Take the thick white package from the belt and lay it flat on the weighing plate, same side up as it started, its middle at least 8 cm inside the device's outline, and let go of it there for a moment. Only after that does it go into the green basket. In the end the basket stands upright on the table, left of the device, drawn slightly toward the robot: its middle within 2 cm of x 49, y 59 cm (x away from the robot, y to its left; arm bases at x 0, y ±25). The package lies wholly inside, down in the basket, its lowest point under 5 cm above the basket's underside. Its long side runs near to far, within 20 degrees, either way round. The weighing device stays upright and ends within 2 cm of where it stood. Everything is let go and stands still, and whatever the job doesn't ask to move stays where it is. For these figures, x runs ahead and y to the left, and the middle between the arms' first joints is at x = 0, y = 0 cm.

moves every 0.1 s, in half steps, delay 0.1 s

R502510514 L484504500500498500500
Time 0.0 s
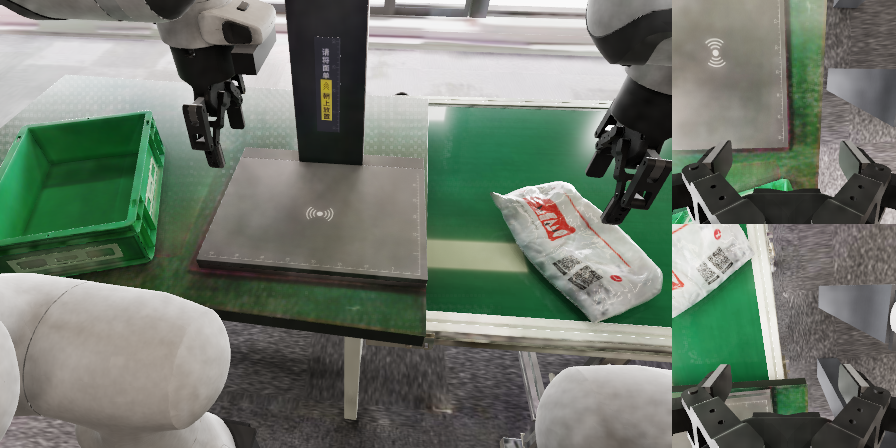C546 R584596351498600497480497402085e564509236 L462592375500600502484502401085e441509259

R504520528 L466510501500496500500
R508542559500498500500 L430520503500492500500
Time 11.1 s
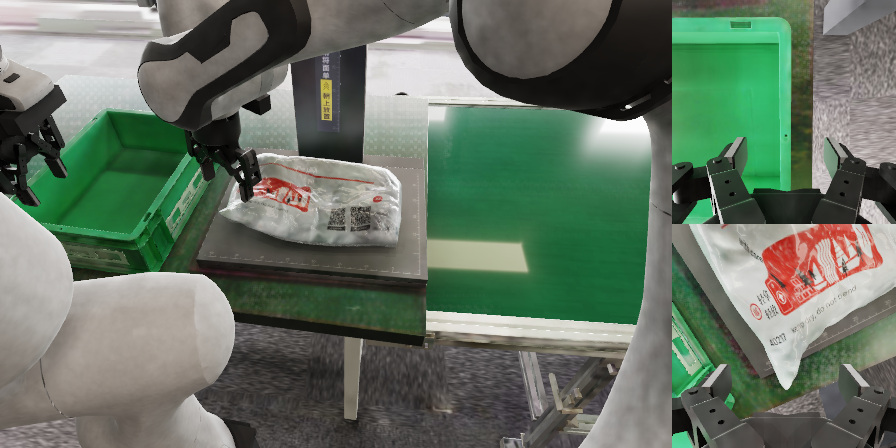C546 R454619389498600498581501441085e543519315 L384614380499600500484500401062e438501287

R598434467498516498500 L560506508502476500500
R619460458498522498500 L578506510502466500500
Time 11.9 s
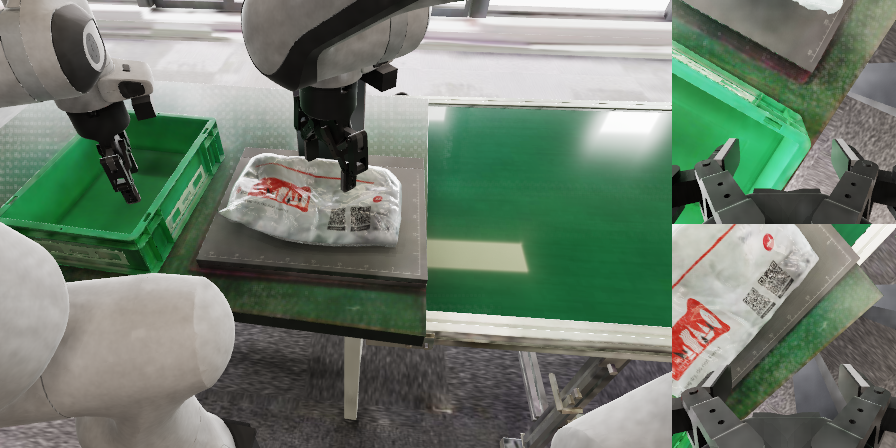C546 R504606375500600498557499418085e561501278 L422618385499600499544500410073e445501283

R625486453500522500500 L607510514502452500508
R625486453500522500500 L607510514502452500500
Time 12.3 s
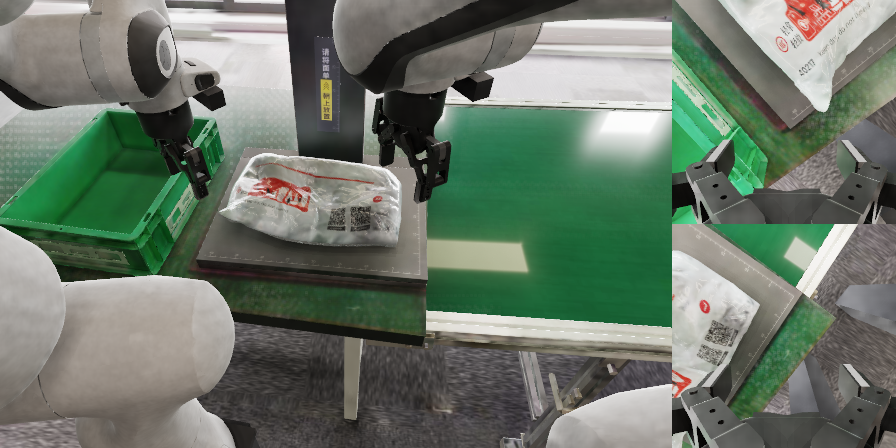C546 R531603366501600499542499409085e567502258 L444620388498600499573501431081e448501284

R619486456500522500500 L558506510500472500500
R614488459500520498500 L540504509500482500500
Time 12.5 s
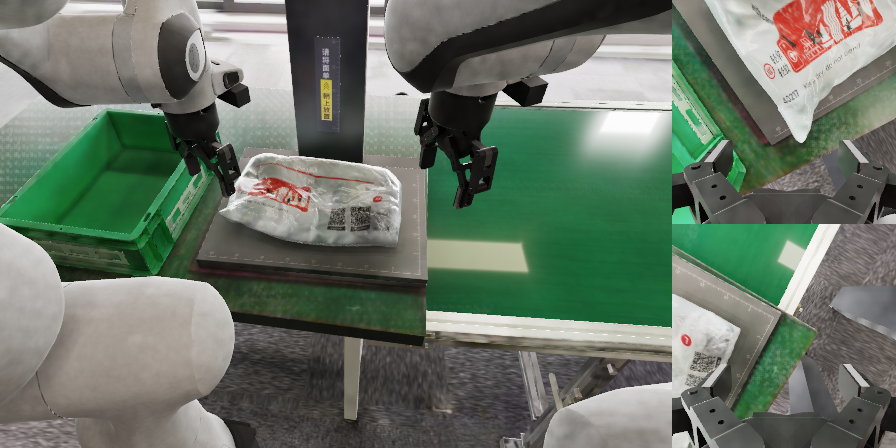C546 R544601362500600499533499406085e568504250 L451621389498600499580501440083e450501285

R583492469500514498500 L517500504502492500500
R556494478500510500500 L506502499
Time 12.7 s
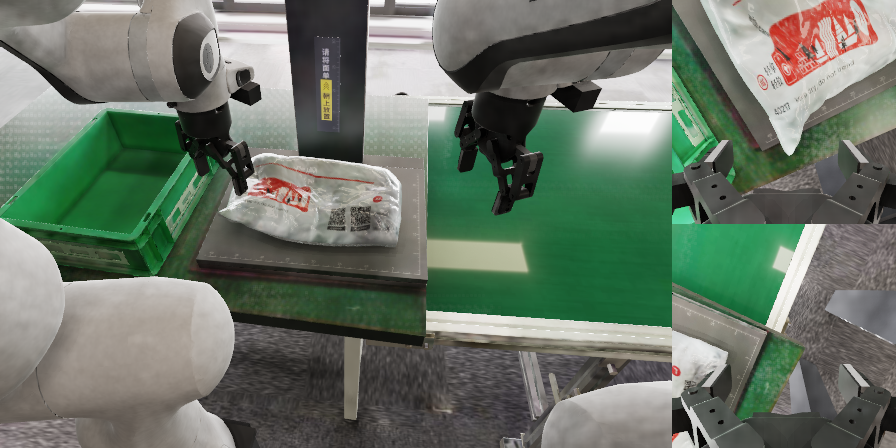C546 R554600359501600499528499404085e568505244 L453621390498600499582501443083e450501286

R519498489
R505498493
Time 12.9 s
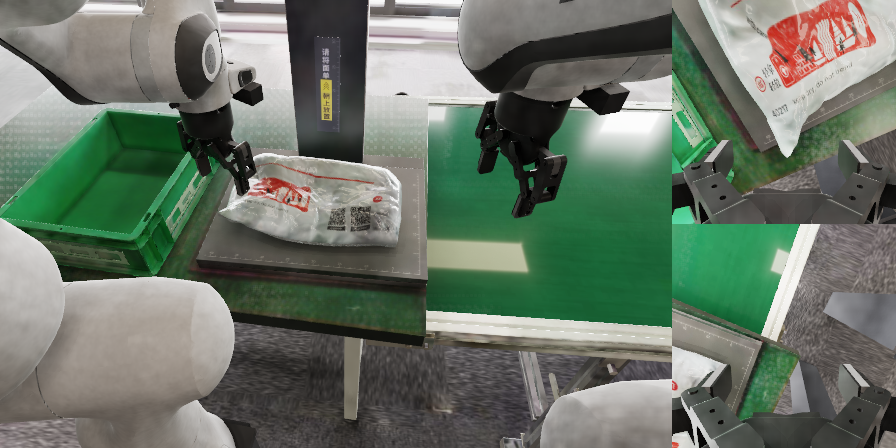C546 R556600358501600499526499403085e568506242 L453621390498600499582501442083e450501286

R497500496
hold
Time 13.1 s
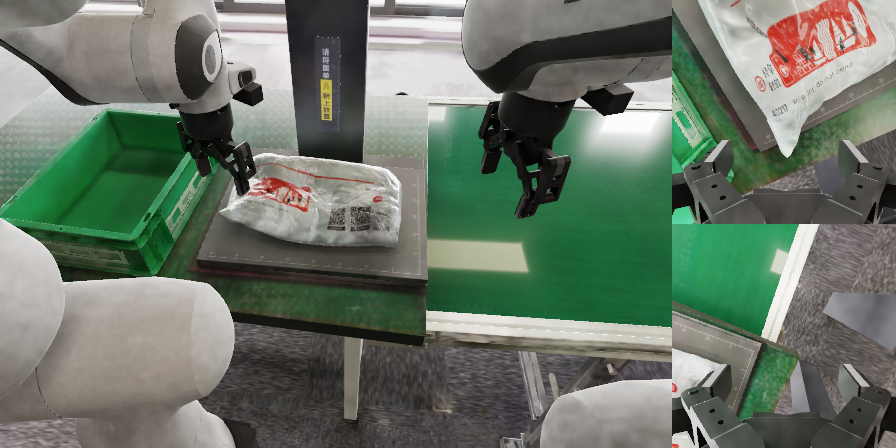C546 R557600358501600499526499403085e568506242 L453621390498600499582501442083e450501286

hold
hold
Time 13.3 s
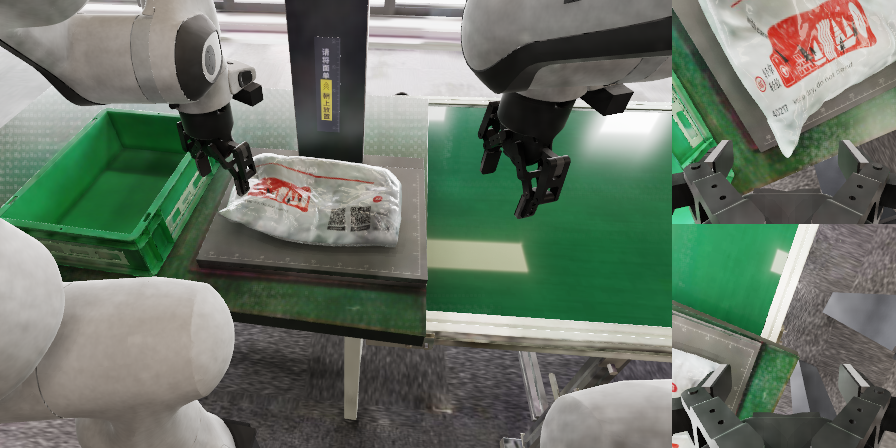C546 R557600358501600499526499403085e568506242 L453621390498600499582501443083e450501286

hold
hold
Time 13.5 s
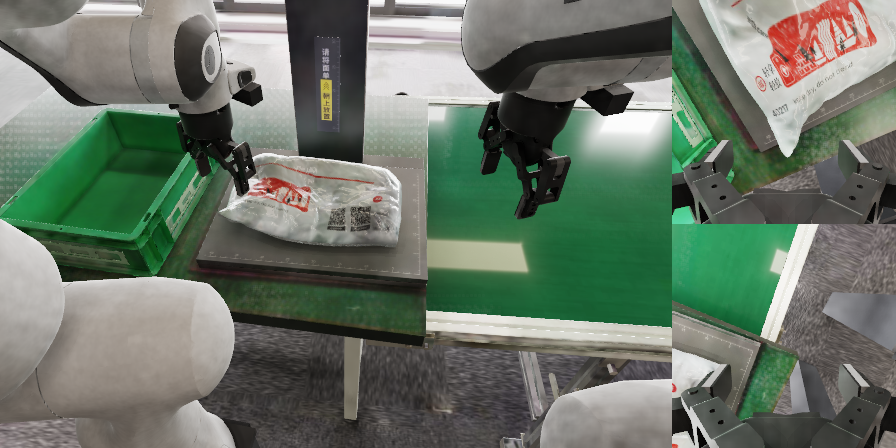C546 R557600357501600499526499403085e568506242 L453621390499600500582501443083e450501286

hold
L502516502
L504534503500500498500
L504566503
